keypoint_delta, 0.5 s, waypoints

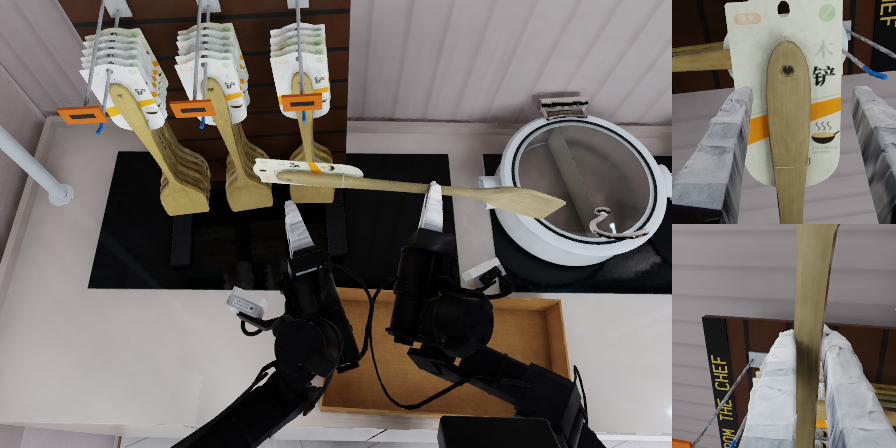R 135 609 324, 22 -18 96, -5 98 20, 15. L -60 595 282, -32 -11 94, 8 -99 -9, 49. Camera 1042, 0 91 42, 100 0 0

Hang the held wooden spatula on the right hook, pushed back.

R498503498499515503500485497 L501501505500495500499503501
